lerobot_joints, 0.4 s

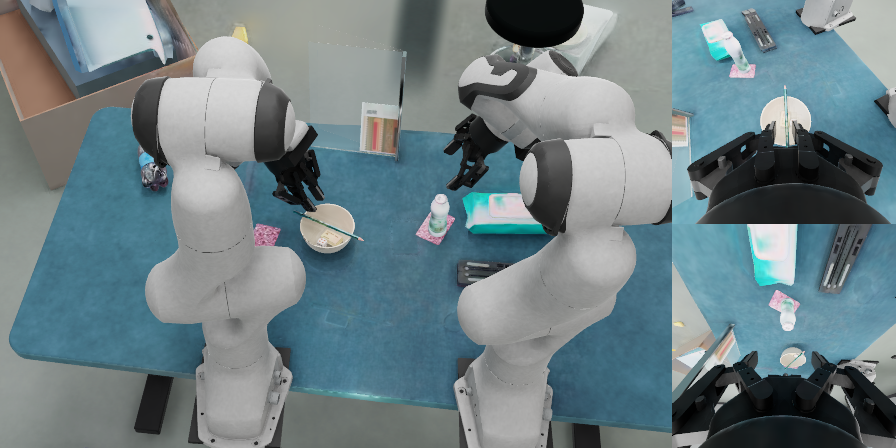R joints 17 -18 -14 -154 36 132 21, 381 -133 203, -3 50 -86, -100 -5 0, 85. L joints 13 -4 -15 -152 -42 127 101, 349 143 122, -21 -51 -84, -91 42 -2, 26. Camera -701 26 1492, 58 4 -81, 6 -100 0
{"right_j1.pos": 17.4, "right_j2.pos": -18.0, "right_j3.pos": -13.7, "right_j4.pos": -154.4, "right_j5.pos": 35.8, "right_j6.pos": 131.7, "right_j7.pos": 21.1, "right_grip.pos": 100, "left_j1.pos": 12.8, "left_j2.pos": -3.6, "left_j3.pos": -14.9, "left_j4.pos": -152.4, "left_j5.pos": -41.6, "left_j6.pos": 127.5, "left_j7.pos": 100.8, "left_grip.pos": 31}

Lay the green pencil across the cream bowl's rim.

{"right_j1.pos": 17.4, "right_j2.pos": -18.0, "right_j3.pos": -13.7, "right_j4.pos": -154.4, "right_j5.pos": 35.8, "right_j6.pos": 131.7, "right_j7.pos": 21.1, "right_grip.pos": 100, "left_j1.pos": 16.4, "left_j2.pos": -17.3, "left_j3.pos": -10.9, "left_j4.pos": -151.5, "left_j5.pos": -33.2, "left_j6.pos": 112.6, "left_j7.pos": 95.3, "left_grip.pos": 83}
